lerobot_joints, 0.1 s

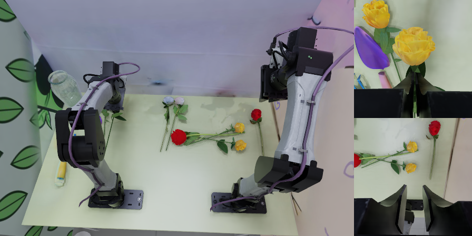R joints -12 85 110 -87 -6 -11, 272 -277 301, 46 1 -89, 0 -100 -1, 26. L joints 4 96 69 -41 -7 8, 347 277 83, 36 15 -92, -3 -98 -17, 1. Camera -157 0 870, 52 1 -86, 3 -100 0
{"right_j1.pos": -12.1, "right_j2.pos": 85.2, "right_j3.pos": 109.7, "right_j4.pos": -87.5, "right_j5.pos": -6.1, "right_j6.pos": -10.5, "right_grip.pos": 30, "left_j1.pos": 3.7, "left_j2.pos": 95.6, "left_j3.pos": 68.7, "left_j4.pos": -41.2, "left_j5.pos": -7.1, "left_j6.pos": 8.4, "left_grip.pos": 1}

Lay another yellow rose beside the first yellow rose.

{"right_j1.pos": -12.1, "right_j2.pos": 85.2, "right_j3.pos": 109.7, "right_j4.pos": -87.5, "right_j5.pos": -6.1, "right_j6.pos": -10.5, "right_grip.pos": 30, "left_j1.pos": 5.2, "left_j2.pos": 100.3, "left_j3.pos": 61.6, "left_j4.pos": -26.2, "left_j5.pos": -10.5, "left_j6.pos": 5.4, "left_grip.pos": 0}
